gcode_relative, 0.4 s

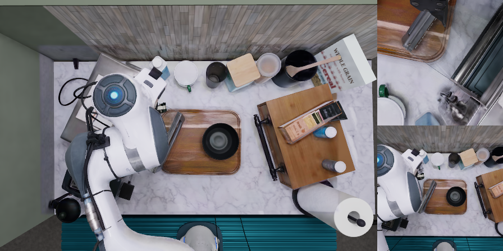R 582 192 355, 5 9 -99, -15 99 8, 59. Camera 516 53 1063, 3 0 -100, 0 -100 0

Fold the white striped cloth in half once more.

G91 G1 X16.0 Y55.8 Z1.7 A0.4 B-2.7 C15.9 S48.6
